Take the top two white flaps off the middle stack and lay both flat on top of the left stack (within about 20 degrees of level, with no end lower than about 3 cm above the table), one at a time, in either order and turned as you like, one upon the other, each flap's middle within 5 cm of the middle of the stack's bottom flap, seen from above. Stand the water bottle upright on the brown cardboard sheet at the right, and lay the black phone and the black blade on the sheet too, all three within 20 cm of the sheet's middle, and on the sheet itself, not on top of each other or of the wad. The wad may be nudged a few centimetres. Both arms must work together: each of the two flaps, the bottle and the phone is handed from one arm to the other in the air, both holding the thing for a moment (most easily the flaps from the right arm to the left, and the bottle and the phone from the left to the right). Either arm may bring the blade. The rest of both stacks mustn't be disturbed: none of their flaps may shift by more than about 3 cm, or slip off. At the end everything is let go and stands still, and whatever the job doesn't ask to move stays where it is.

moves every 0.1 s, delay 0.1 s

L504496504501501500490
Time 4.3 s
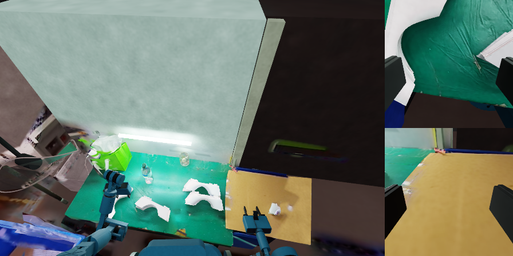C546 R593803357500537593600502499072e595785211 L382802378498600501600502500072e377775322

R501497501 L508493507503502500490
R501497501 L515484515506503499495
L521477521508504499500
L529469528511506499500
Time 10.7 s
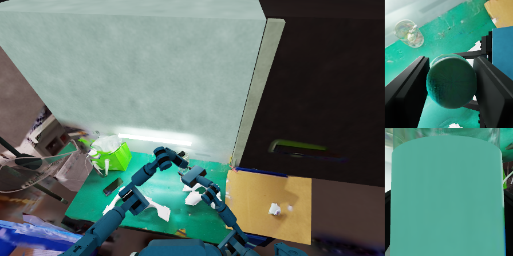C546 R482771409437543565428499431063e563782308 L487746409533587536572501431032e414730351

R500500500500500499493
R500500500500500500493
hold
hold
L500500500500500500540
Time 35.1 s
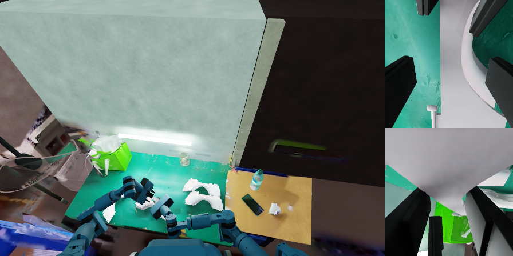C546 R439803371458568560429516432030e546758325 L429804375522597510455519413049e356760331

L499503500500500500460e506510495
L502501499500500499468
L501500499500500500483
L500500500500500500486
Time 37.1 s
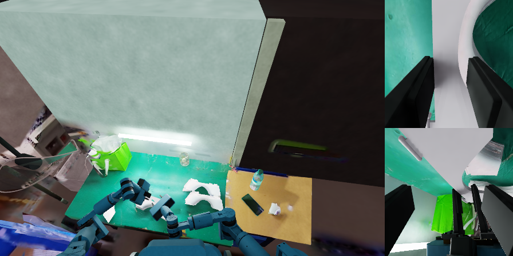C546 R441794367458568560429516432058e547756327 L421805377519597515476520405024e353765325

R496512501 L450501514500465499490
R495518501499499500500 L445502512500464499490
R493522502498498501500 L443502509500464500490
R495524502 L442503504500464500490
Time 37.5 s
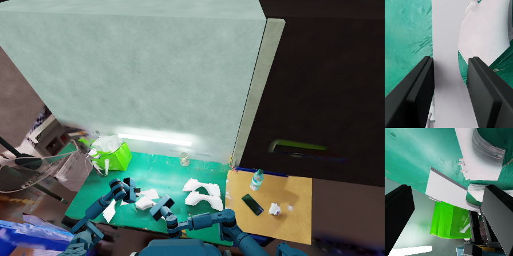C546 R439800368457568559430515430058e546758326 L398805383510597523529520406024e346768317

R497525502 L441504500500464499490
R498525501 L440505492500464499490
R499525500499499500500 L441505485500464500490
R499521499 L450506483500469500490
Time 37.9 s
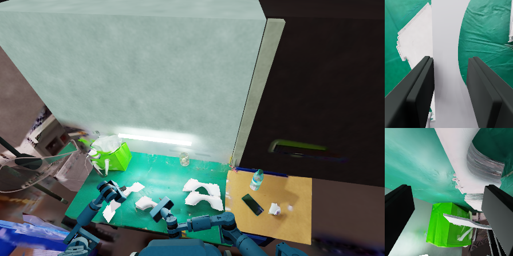C546 R438812368456569558431514430058e546761323 L370807380496597525578519440024e341772306

R501517500 L458505484500475500490
R501509500 L473514488500484500490e504513481
R501502500 L486523493500491500490e508515482
L496524496499496499490
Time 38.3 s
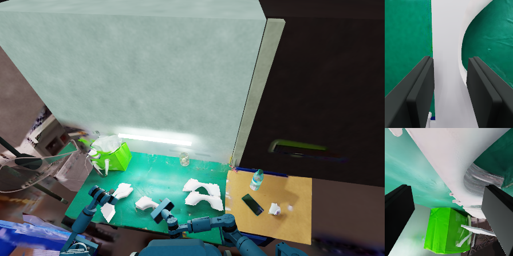C546 R438815368456569557431515429058e547762322 L359812376490597524588519458024e340775299

L499520498
L500514499
Re499493506 L500511499
Re499493506 L500506500
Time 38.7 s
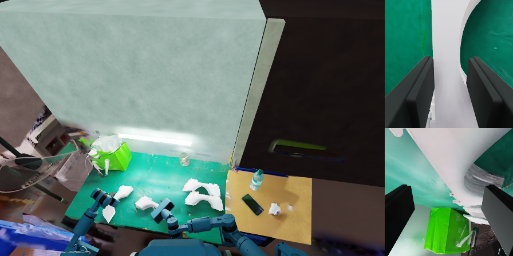C546 R438815368456569557430514430058e547762322 L359818376490597523589519459024e342778296

hold
Le504503499
Le504503499
hold
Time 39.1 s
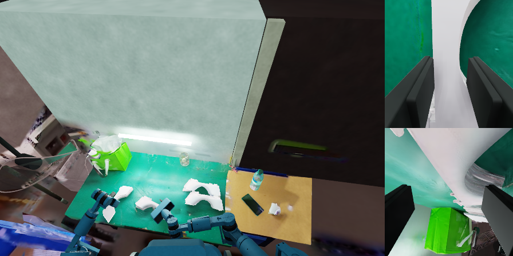C546 R438815369456569558430514430058e547761323 L359819376491597523589519458024e342779295

hold
hold
hold
hold
R499505500 L500500500500500500530
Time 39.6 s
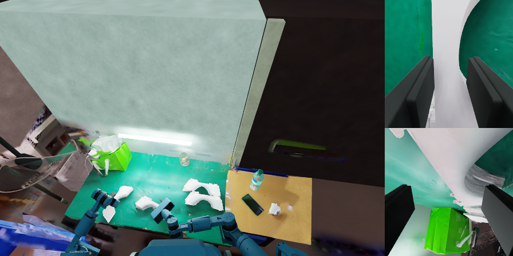C546 R438815369456569557430514430058e547761323 L359819376491597523589519459029e343779295

R499511500500501500500 L500499500500500500530
R499513500 L500499500500500500521
R499512500500501501500 L500500500500500500505
R500507500500501501460 L500493500
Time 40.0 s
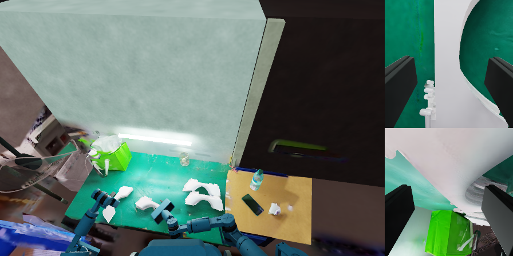C546 R438820369457569558429514431052e546762322 L359819376490597523589519459054e343778296

R501503499500500500460 L500486501
R500501500500500500466 L504476505501503500500e505496514
R500500500500500500482 L508469508501506500500e506493521
R500500500500500500484 L524473514500515500500
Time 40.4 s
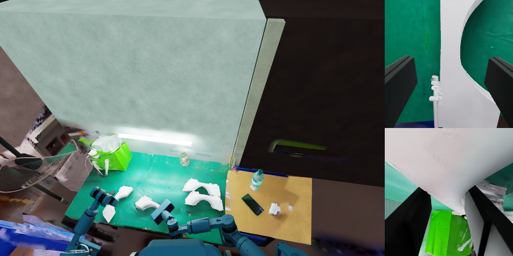C546 R438820369456569558429514431028e546763321 L360810377491597523587519455054e344777301

R500500500500500500484e499494505 L537480518500523500500
R500493500500500500484e499492507 L550483516500529500500
R500485500 L559484513500534500500
R501473503 L561487508500536500500
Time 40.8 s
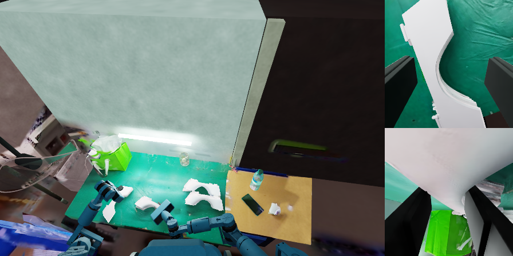C546 R437817368456569558429513431028e546760323 L381803383502597524560518422054e347771312

R502465507 L559489503499536500500
R502471509 L558492495499536499500
R502481509 L557493490500536499500e519494519
R501491505e500499501 L555497487500535500500e520495518
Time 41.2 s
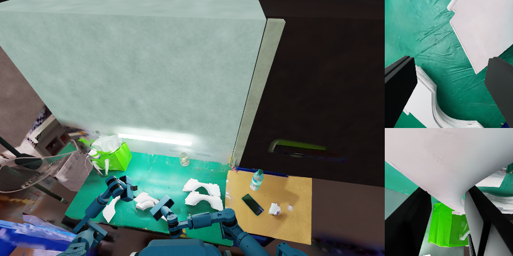C546 R438806371456569558429513430028e547757327 L406800381515597519510517402054e352767322

R500498502e499503498 L554499486499535500500
L545500488499530500500
L537499491500525500500
L525500494500517500500
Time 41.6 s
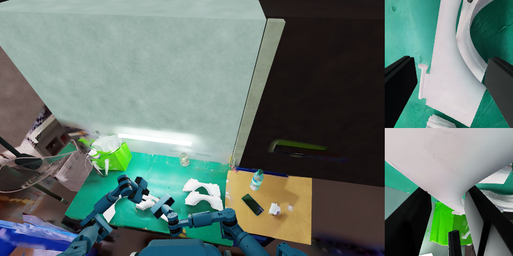C546 R439805372456569558429513431028e547757327 L426800375521597509465517408054e359765328

L516500497500510500500
L508500499500505500500
L502499500
hold
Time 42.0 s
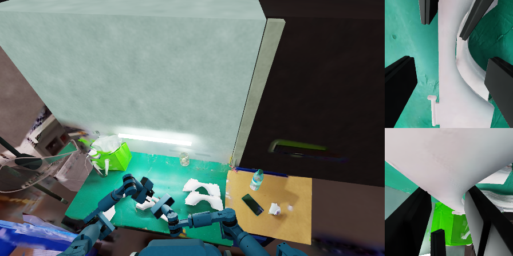C546 R439805372456569558429514431028e547757327 L430800375522597507456516411054e362764330

hold
L501508501
L502516503500500501500
L501518502
L501517500
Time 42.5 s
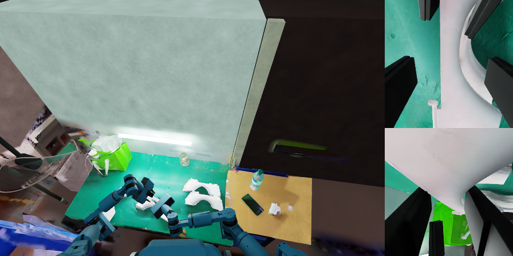C546 R439805372456569558429514431028e547757327 L430804376521597508456517412054e362765329

L500510500500500500460
L500503500500501501460
L500500500500500501469
L500500500500500500484
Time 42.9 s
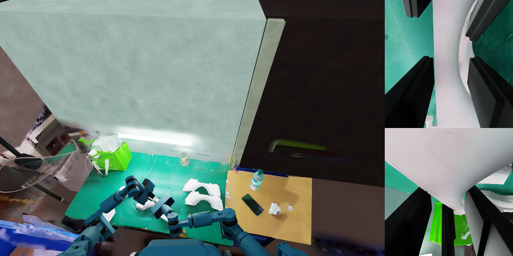C546 R439805372456569558429513431028e547757327 L431807376521597507456516412023e363766328

L500500500500500500488
L500500500500500500488
L500500500500500500488
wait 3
R500499500500500500531
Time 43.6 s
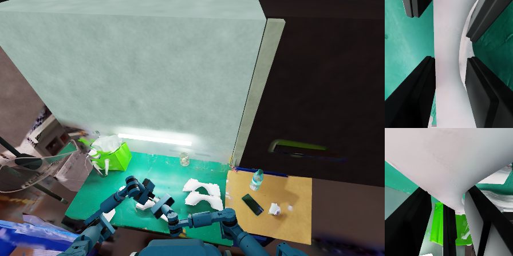C546 R439805372456569558429513431032e547757327 L431807376521597507456516412022e363766328

R500499500500500500531
R503493497500500500521
R504485494500500500506
R508480490499499499474
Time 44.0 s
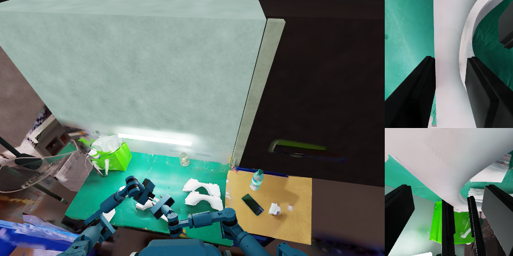C546 R439802371456569558429513431058e548756328 L431807376521597507456516412022e363766328

R512477485498499498474
R523487476493497493485e507501503 L494500501500496500490
R532500467489494488500e509504501 L489499501500493500490
R540507458485492485500 L477499504501485500490
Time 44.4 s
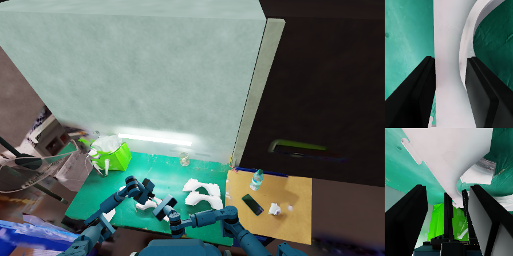C546 R449797361462578549434514426034e551755330 L429807376521597509460516410022e361767327

R546509453482491483500 L466499506501477500490
R547509453482491482500e504504499 L456499508500471500490
R547509452482491482500e500508494 L448499511501466499490
R540513456483492484500 L444499510501464500490
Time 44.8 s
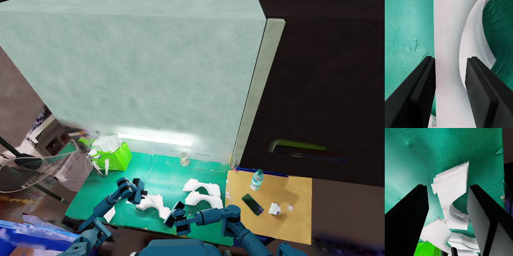C546 R471802340482596520448508415033e553756331 L411806381516597518502518402022e355769321

R535515464486492486500 L442500508500464500490
R522531478489494489500 L441500505501464500490
R510546490492496492500 L439500501501463500490
R505545495495498495500 L440500492501464500490
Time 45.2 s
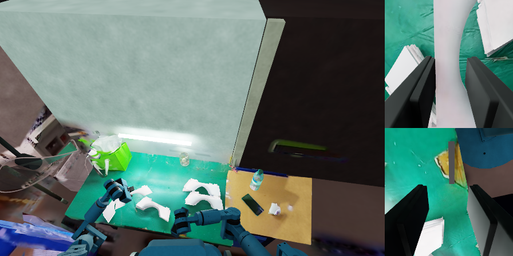C546 R480817329498600502458501409033e553760328 L382806383502597524560518422022e348773311

R502540498497499497500 L440500486501465500490
R501530500 L449501484500470500490
R501522499 L457502485500474500490
R501511499 L474512490501484500490
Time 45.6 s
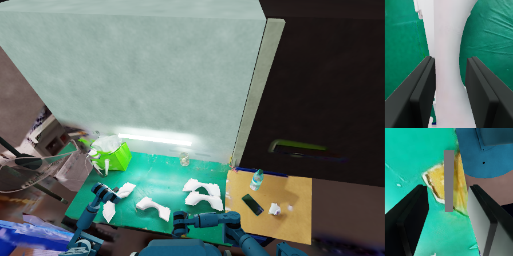C546 R481828329500600500459500409033e554763325 L363806378492597524586519452022e346776303

R501503500 L486521494500492500490
L494522495499496500490e509512486
Re501493507 L498519498e510511489
Re501492508 L501516499
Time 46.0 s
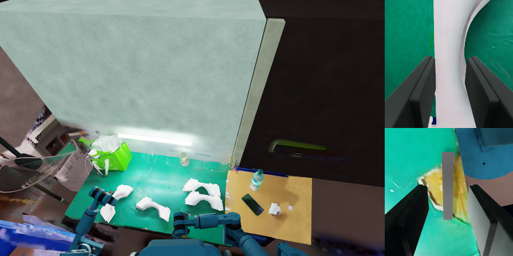C546 R481829329500600499459500409033e554764325 L359814376490597523589519459022e346780298

L500512499
L500506500
hold
hold
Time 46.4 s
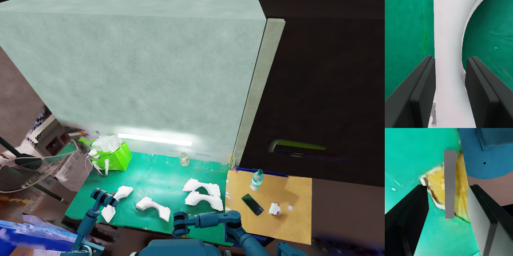C546 R481829329500600500459500409033e554762326 L358817376490597523589519459022e347781296

hold
hold
hold
hold
R500505499 L500500500500500500533
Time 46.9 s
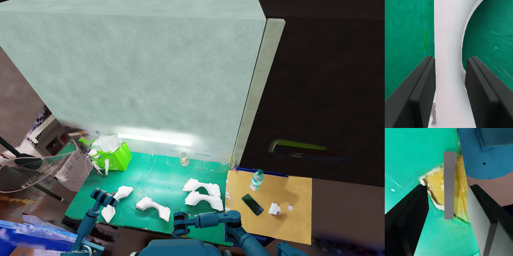C546 R481829329501600500459500409033e554762326 L358817376490597523589519459022e347781296

R500510498 L500499500500500500533
R500510499 L500499500500500500522
R500508500 L500500500500500500506
R500504500500501500467 L501492501
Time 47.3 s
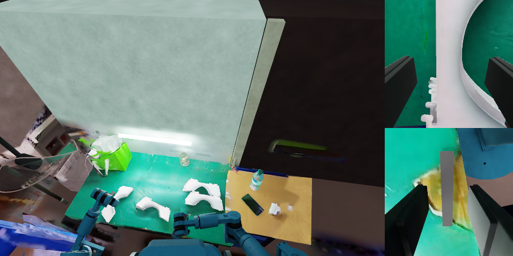C546 R481833329500600500459500409027e555763326 L358816376490597523589519459054e348780298

R501502500500501500467 L502484504
R500501500500500500479e501494506 L503469509501500500518e508493522
R500500500500500500492e501492507 L503459512501500500518e510488531
R501500501501500500492 L504465512501500499508
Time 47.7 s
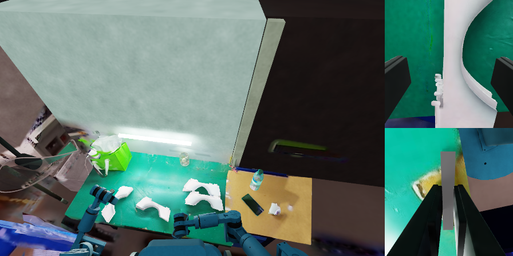C546 R481833329500600500458500409009e555762327 L359804379490597523589519459072e349778304

R500500500500500500492 L503476509
L501488504
L500496502
hold
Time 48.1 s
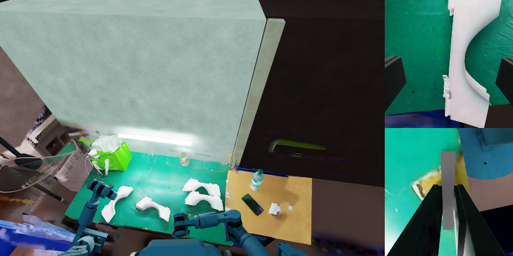C546 R481833329500600500458500409009e555762327 L360799381490597523589519458072e350775309

hold
R503493502
R505487505
R510473511
R515461515
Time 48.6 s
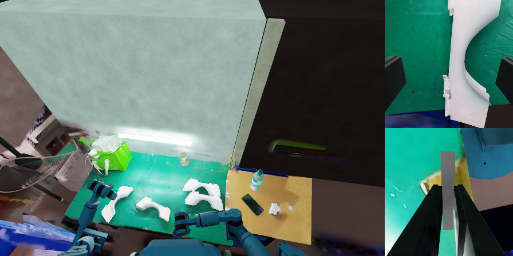C546 R483827331500600500459500409009e558759330 L360799381490597523589519458072e350775309

R524453520
R532450523
R544462524e533499510
R553473524e541509503
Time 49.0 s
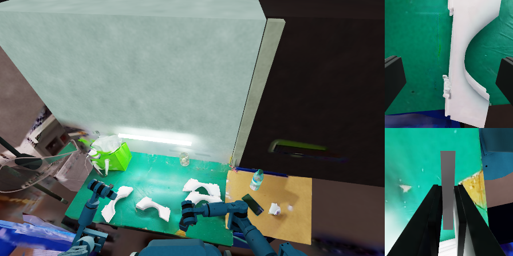C546 R500807341500600500458500409009e571755337 L360799381490597523589519458072e350775309

R559488519500501500492
R563497519
R564500518500502499492e553514491
R565500519e550515486
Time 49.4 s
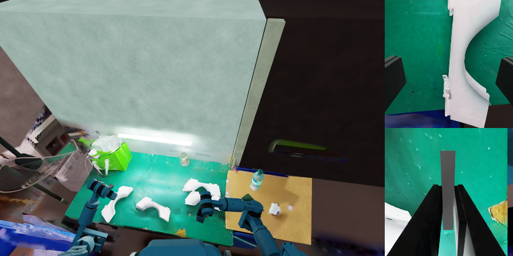C546 R527805349501600500457501410009e593758336 L360799381490597523589519458072e350775309

R563501515
R565501514
R566502510500502500492
R567502507e549509474
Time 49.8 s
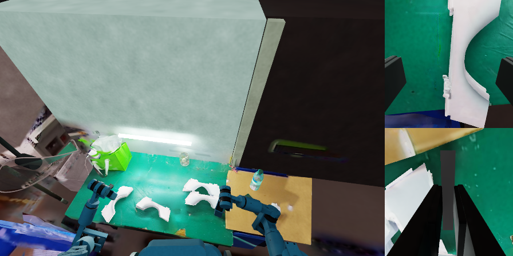C546 R555805355501600500456501410009e614761328 L360799381490597523589519458072e350775309

R565502502e544511470
R561504497500502500492
R561504494
R562504491
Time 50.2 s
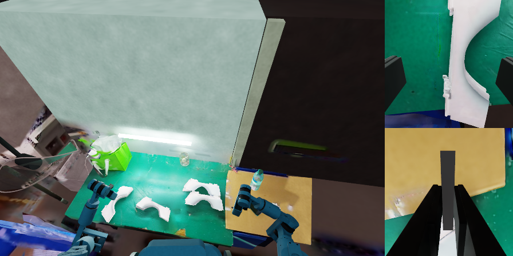C546 R578807354501600500455501411009e632763316 L360799381490597523589519458072e350775309

R562505488500502499491e540501460
R561505485e536502456
R559506483
R560505484
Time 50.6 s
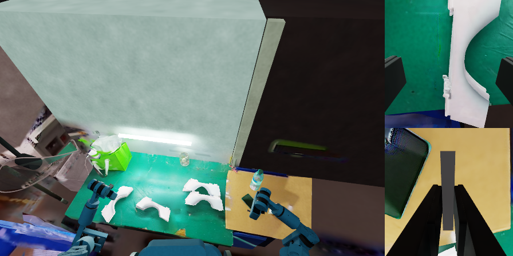C546 R603809348502600500454501411009e649761299 L360799381490597523589519458072e350775309

R559505484500502499491
R557505485e527489456
R543511488e516496465
R527517491
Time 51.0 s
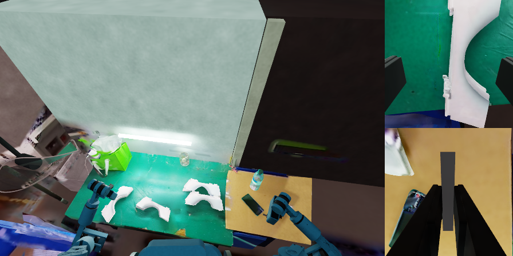C546 R626812343503600501453502412009e661757283 L360799381490597523589519458072e350775309

R513523495
R505526498
R500524499
R499520499
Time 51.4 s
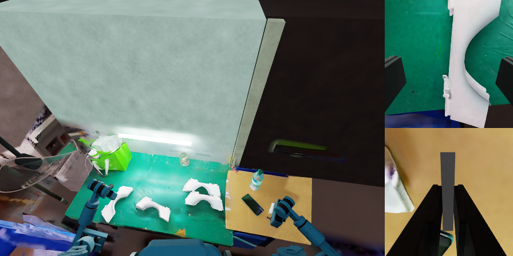C546 R630821342503600501453502412009e662758277 L360799381490597523589519458072e350775309

R498515499e494509496
R498511499e494509496
R498510500
R498509500
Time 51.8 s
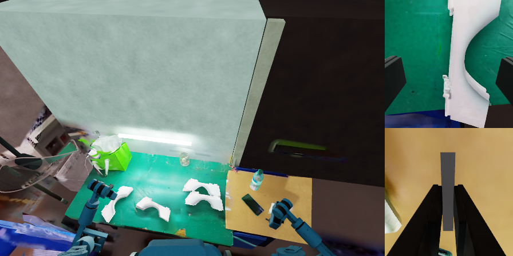C546 R630827341503600500453502412009e660761275 L360799381490597523589519458072e350775309

R498505500500500500522
R499502500500500500522
R499500501500500500514
hold
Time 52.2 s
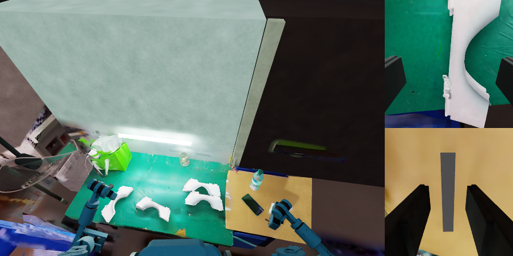C546 R630828341503600500453502412030e660761275 L360799381490597523589519458072e350775309

R498492501
R499485500
R499472501
R499462501
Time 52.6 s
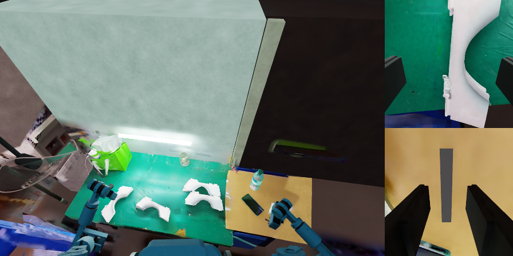C546 R629822341503600500453501412030e660760277 L360799381490597523589519458072e350775309

R500458503501500501540
R500458503501500501540e499497514
R500468502501500500530e497500512
R497479502501500500514
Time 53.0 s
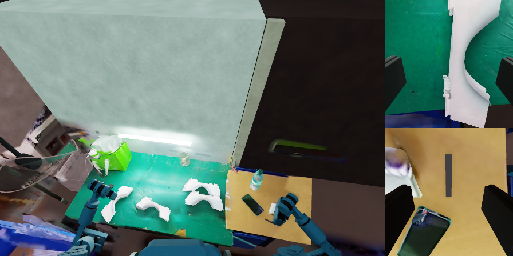C546 R629805341502600501453502412072e661758281 L360799381490597523589519458072e350775309

R499490501
R499497502
hold
hold
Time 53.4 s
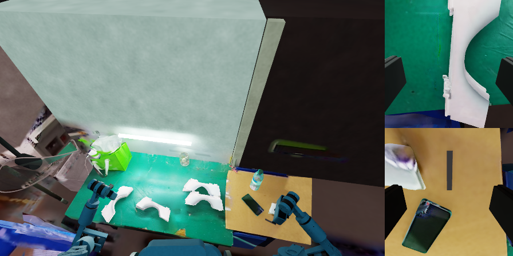C546 R629804342503600501453502412072e661757282 L360799381490597523589519458072e350775309

hold
hold
hold
hold
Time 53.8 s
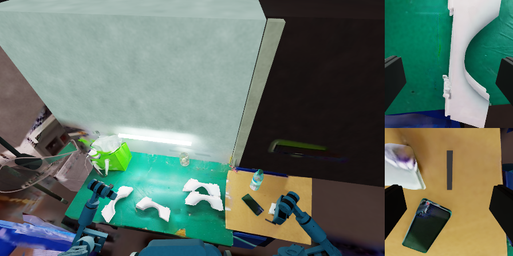C546 R629804342502600501453502412072e661757282 L360799381490597523589519458072e350775309

hold
hold
hold
hold
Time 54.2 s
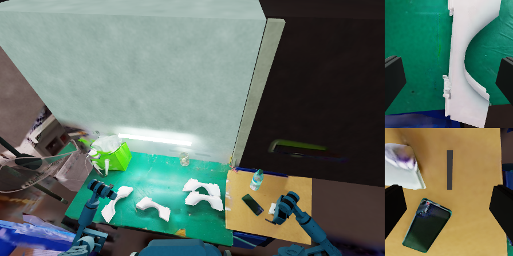C546 R629804342502600501453502412072e661757282 L360799381490597523589519458072e350775309

hold
hold
hold
hold
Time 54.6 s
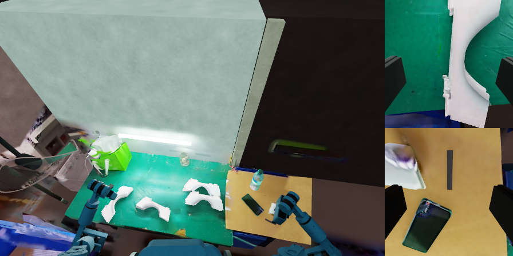C546 R629804342502600501453502412072e661757282 L360799381490597523589519458072e350775309

done
